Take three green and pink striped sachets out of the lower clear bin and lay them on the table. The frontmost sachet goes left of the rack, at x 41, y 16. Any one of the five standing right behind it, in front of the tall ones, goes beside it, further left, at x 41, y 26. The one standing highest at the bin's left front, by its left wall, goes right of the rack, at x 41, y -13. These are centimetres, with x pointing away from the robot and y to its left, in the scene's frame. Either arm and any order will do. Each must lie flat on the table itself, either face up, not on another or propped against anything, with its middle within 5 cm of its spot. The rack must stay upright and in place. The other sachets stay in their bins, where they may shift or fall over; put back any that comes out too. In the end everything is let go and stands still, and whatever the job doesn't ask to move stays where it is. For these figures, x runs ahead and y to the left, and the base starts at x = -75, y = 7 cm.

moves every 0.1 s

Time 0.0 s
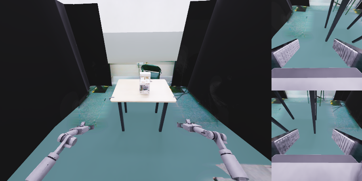C533 R608686392500566575600499502082e613634256 L389689388499567574600497504082e389634253 E500532

L508485499500505506491
R499496503 L514471498500510512492
R499496504 L519465498500512513487
R500497503 L518465497500512513494e473493508
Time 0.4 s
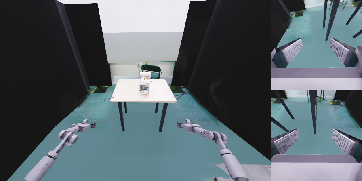C533 R608686392500566575600499502082e613634256 L396678388500567574599511490069e386633255 E500532

R500497502 L518465498500512514488e470492512
R499497502 L517466498500513515492
R499498501 L518465498501513514489
R500499501 L518464498501512513494
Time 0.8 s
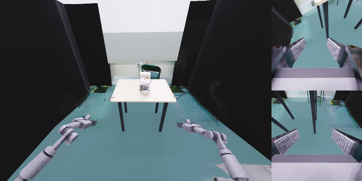C533 R608686392500566575600499502082e613634256 L404663387499567575591531473055e378631260 E500532

L518465498500512513488
L518464499500512514493
L518464499501512514489
L519464499501512513494
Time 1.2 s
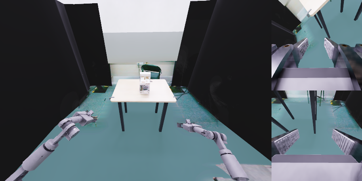C533 R608686392500566575600499502082e613634256 L412649386499566575577548458041e376628271 E500532

L519464498500512513488
L519463499500512513493
L518463499501512513488
L518463499501512514493
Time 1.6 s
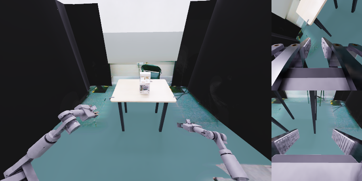C533 R608686392500566575600499502082e613634256 L420634385500567575558561446026e376624284 E500532

L510479500501507508495
L503492501
L497500499
L498501499
L498501499
L497500499
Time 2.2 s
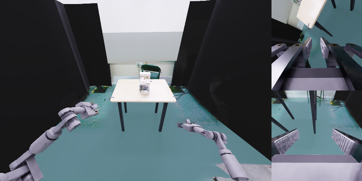C533 R608686392499566575600499502082e613634256 L422630385501566575553564444023e377622289 E500532

hold
hold
B505500494
B510500488
B514500483
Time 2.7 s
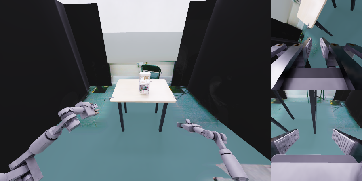C533 R609686392500566575600499501082e613634256 L423630386500566575553564444023e377622290 E500532

B517500483
B518500481
B518500481
B519500481
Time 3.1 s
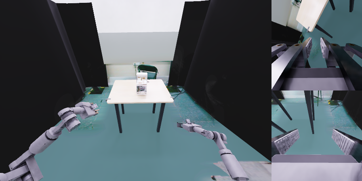C534 R607691390500566575600499500082e610639254 L420635385501566575552564444023e374627289 E500532

B519500480
B518500481
B518500481
B518499481
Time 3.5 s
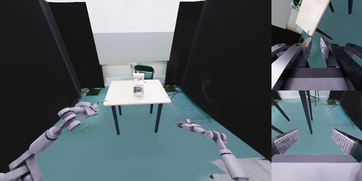C533 R603684390500566575600499501082e607632254 L417628385501566575552564444023e371620289 E500532

B518499481
B519499480
B519500480
B518500480
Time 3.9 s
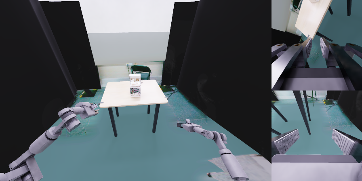C533 R607686394500566575600499500082e611634258 L421630388501566575552564444023e375622293 E500532

B518500481
B518500481
B518499481
B519499481
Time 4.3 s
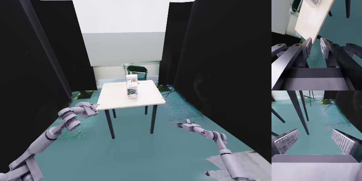C532 R606686395500566575600499500082e609635259 L420631390501566575552564443023e373622294 E500532

B519499481
B519500481
B518500481
B518500481
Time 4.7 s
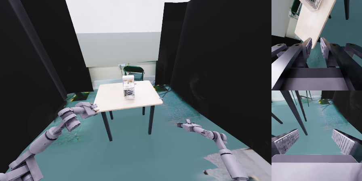C533 R604687396500566575600499501082e609635261 L418631390500566575553564444023e372623294 E500532

B518500480
B518499480
B518499480
B518499481
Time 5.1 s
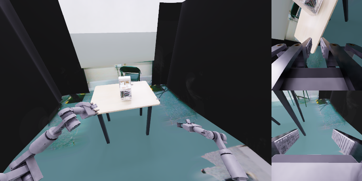C533 R607685393500566575600499501082e611633258 L421629388501566575552564444023e375621292 E500532

B519500481
B519500481
B519500481
B519500481
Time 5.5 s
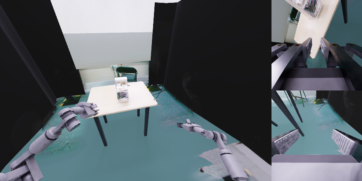C532 R608684394500566575600499501082e611632259 L422628389501566575552564444023e375620293 E500532

B518500481
B518500480
B518500480
B518499480
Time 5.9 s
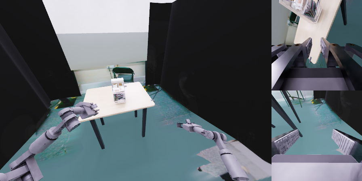C532 R606684395500566575600499500082e609632260 L420628390501566575552564443023e373620295 E500532

B518499481
B519499481
B519500481
B519500481
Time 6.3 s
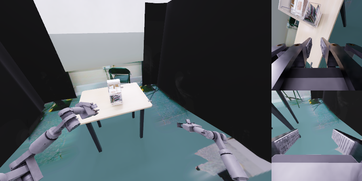C533 R607687396500566575600499500082e610635260 L421631391501566575552564443023e374623296 E500532

B519500480
B518500481
B518500481
B518500481
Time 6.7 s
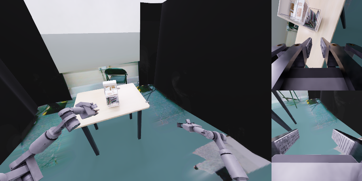C533 R608687393500566575600499500082e611636257 L422631388501566575552564443023e375623292 E500532

B518500481
B518500480
B518500480
B519500480
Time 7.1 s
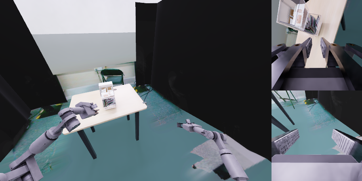C533 R608687393500566575600499501082e611636257 L422632387501566575552564444023e375623292 E500532

B519499481
B519499481
B519499481
B518500481
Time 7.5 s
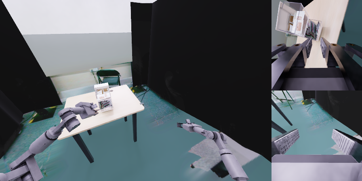C532 R607685394500566575600499501082e611633259 L421629388501566575553564444023e375621292 E500532

B518500481
B518500481
B518500481
B519500480
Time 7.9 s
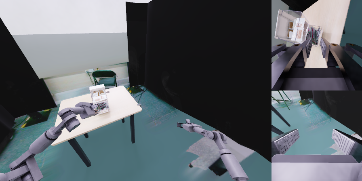C533 R603689391500566575600499501082e606638255 L417634385501566575552564444023e370625289 E500532

B514500486
B509500491
hold
hold
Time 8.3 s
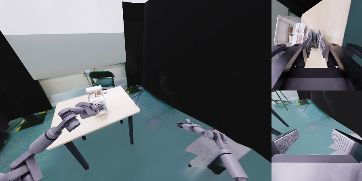C533 R605686393500566575600499501082e609634257 L419630387501566575552564444023e373622292 E500532

hold
hold
hold
L503504506e497497504
L508515522500501501500e490490512
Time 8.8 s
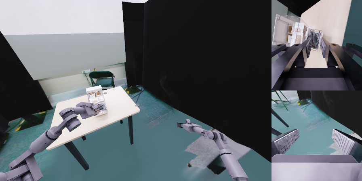C533 R605686393500566575600499501082e609634257 L420632389501566575552564443023e371620293 E500532

L509528537e482482520
L500535543e478477523
L490534540500498501500e479477520
L487523527e486484514
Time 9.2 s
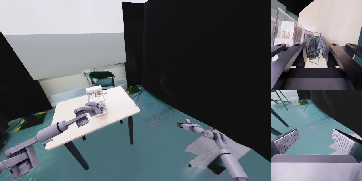C533 R605686393500566575600499501082e609634257 L420645405500566575553564444023e364613301 E500532

L493508511e494493505
L498501502
hold
hold
hold
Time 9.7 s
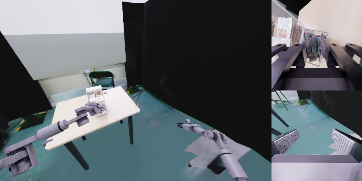C533 R605686393500566575600499501082e609634257 L419647407499566575552564444023e363611302 E500532

L500501502500500499487
L500501504500500499487
L500501504500499500491
L500502504
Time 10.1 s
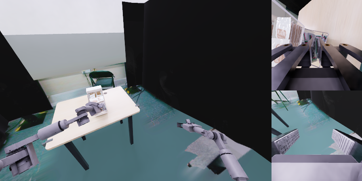C533 R605686393500566575600499501082e609634257 L419647408499566575553564444008e363611302 E500532

L500502504
L500502504
L500502504
L500502504
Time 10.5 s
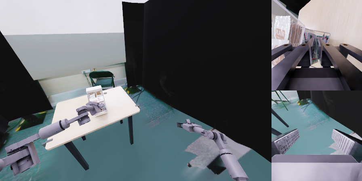C533 R605686393500566575600499501082e609634257 L418648410499566575553564444008e364611303 E500532

L499502504
L499502503
L500502503
L500502504
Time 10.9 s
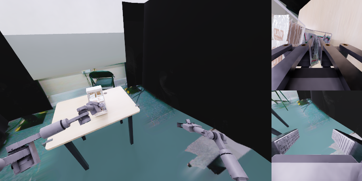C533 R605686393500566575600499501082e609634257 L418649412499566575553564445008e364611304 E500532

L500502504
L500502503
L500503503
L500503504
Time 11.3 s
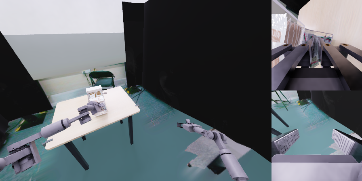C533 R605686393500566575600499501082e609634257 L418650413499566575553564445008e365611304 E500532

L500503503
L500503503
L500503503
L500503503
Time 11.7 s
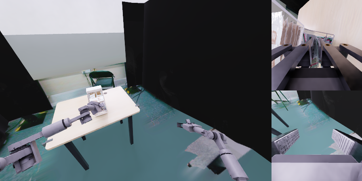C533 R605686393500566575600499501082e609634257 L418651414499566575553564445008e365611304 E500532

L500502502
hold
hold
hold
hold
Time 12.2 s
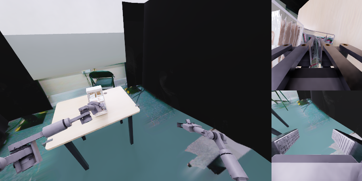C533 R605686393500566575600499501082e609634257 L418651415499566575553564445008e365611304 E500532

L500500500500500500491
L500500500500500500491
hold
hold
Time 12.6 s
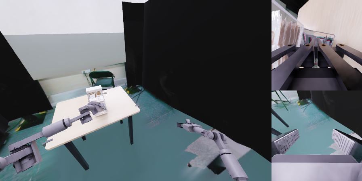C533 R605686393500566575600499501082e609634257 L418651415499566575553564445000e365611305 E500532

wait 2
L505489493
L509478486
L512473484
L512474484
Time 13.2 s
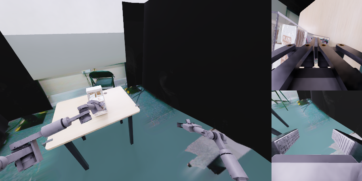C533 R605686393500566575600499501082e609634257 L422643409499566575553564444000e365610305 E500532

L503473482499501496500
L494472479498501493500
L476471476497500489500
L466470474496500485500
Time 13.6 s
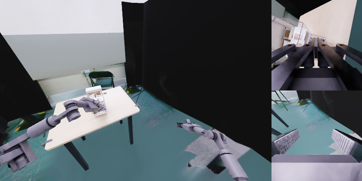C533 R605686393500566575600499501082e609634257 L418631399510569572560553441000e357608302 E500532

L459470473495499484500
L459470472496500485500
L459469473496500485500
L458470473495499484500
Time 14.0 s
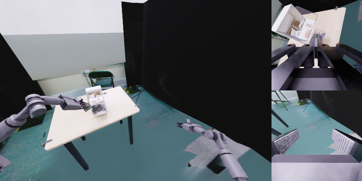C533 R605686393500566575600499501082e609634257 L402619387527570566570533437000e340602289 E500532

L473482485498499491500
L489495497
hold
hold
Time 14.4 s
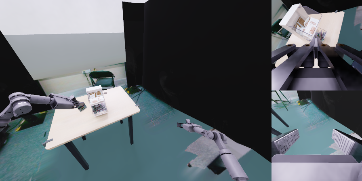C533 R605686393500566575600499501082e609634257 L397615385529569567572530438000e334600284 E500532

hold
L499501503499498497500e501501500
L493506513497491489500e502505496
L482512525495482479500e504510492
L470520533492475471500e507514487
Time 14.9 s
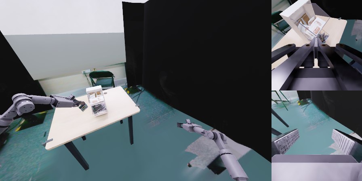C533 R605686393500566575600499501082e609634257 L392619393532566568587508452000e336603281 E500532

L455529537491468464500e509517483
L440538537491462459500e510519479
L425549530490459457500e511519477
L413557519491458458500e512519477
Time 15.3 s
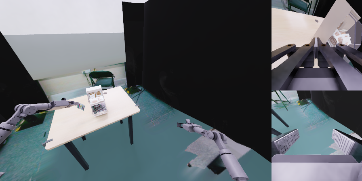C533 R605686393500566575600499501082e609634257 L365635408528556578585448507000e340610273 E500532

L408563506493458460500e513517476
L411566492494461464500e512515477
L422561482495466471500e510512480
L440549479497473479500e508509484
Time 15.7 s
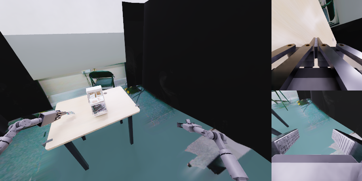C533 R605686393500566575600499501082e609634257 L329661404509553584536419547000e344616265 E500532

L465531484499484488500e505506490
L488513493499494495500e502502496
L499502499
hold
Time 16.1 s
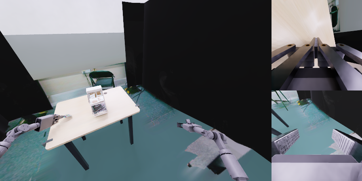C533 R605686393500566575600499501082e609634257 L324666401505553585524417550000e345617262 E500532

hold
hold
L499500500500500501516
L499500500501501501516
L499492488501501500517
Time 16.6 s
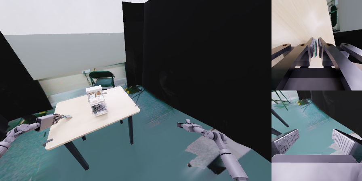C533 R606686393500566575600499501082e609634257 L324665401506552585525417549012e345617261 E500532

L498484476500500500506
L497478464501504506509
L496475457502509511508
L495474453502511513513
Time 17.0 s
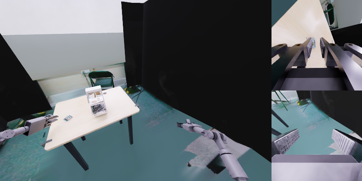C533 R605686393500566575600499501082e609634257 L323655386508550586537418544021e340613246 E500532

L494473452502511514509
L496485471501506508507
L497497491
hold
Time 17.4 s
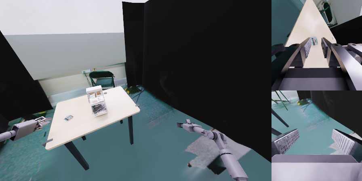C533 R605686393500566575600499501082e609634257 L321650377509550586548422541028e336607235 E500532

hold
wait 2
L509501504500503503500e500500504
L532502514499512511500e499502513
L561503525499523521500e498504527
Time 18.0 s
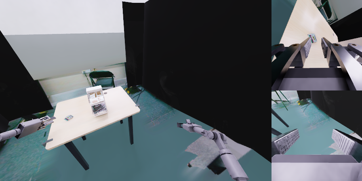C533 R605686393500566575600499501082e609634257 L331651380514553584561429535028e336608240 E500532

L583501532501532530500e499504538
L597498533504539537500e499503546
L602494530507542541500e501501552
L599491525510543543500e502499554
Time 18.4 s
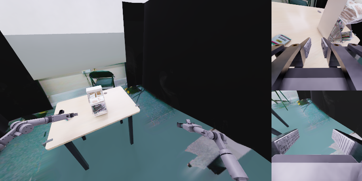C533 R606686393500566575600499501082e609634257 L371650393528559576596477483028e336609258 E500532

L590487520512541543500e504496552
L576485515513536540500e504493548
L562484511513531534500e504492540
L545487506511523526500e504493529
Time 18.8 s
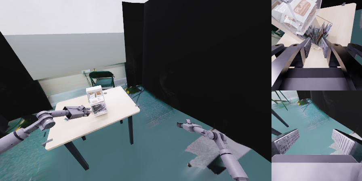C533 R606686393500566575600499501082e609634257 L401644398530562572573534440028e337607276 E500532

L526492504507513515500e503496517
L510497501502505505500e501498506
hold
hold
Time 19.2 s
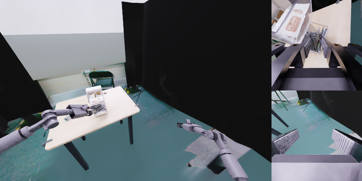C533 R606686393500566575600499501082e609634257 L405643398530562572564543436028e338606279 E500532

hold
hold
L500502500502502500483
L499504500503504499483
L497506499503505498487
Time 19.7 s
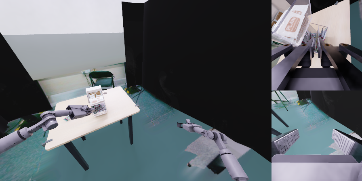C533 R606686393500566575600499501082e609634257 L405643399534559573562544435007e337605278 E500532

L497505499503505499500
L497505499502504499500
L498504499503504499500
L497505499503505499500
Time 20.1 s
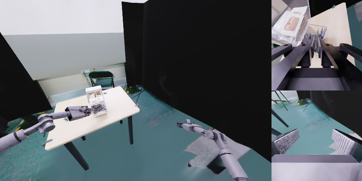C533 R606686393500566575600499501082e609634257 L404645398540555573558546433008e333603275 E500532

L497506499502504499500
L496505500503504499500
L498505499503505498500
L497505499503504499500
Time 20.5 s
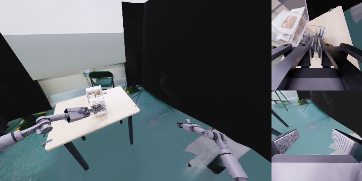C533 R606686393500566575600499501082e609634257 L404646398547550573555548432008e330598274 E500532

L497504500503504499500
L498505499503505499500
L497506499503505499500
L498505500503505499500
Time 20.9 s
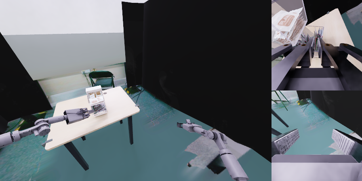C533 R606686393500566575600499501082e609634257 L403648398553546571551550430008e326591276 E500532

L497505500502504500500
L498504501502504500500
L500504501503504499500
L499505502503504500500
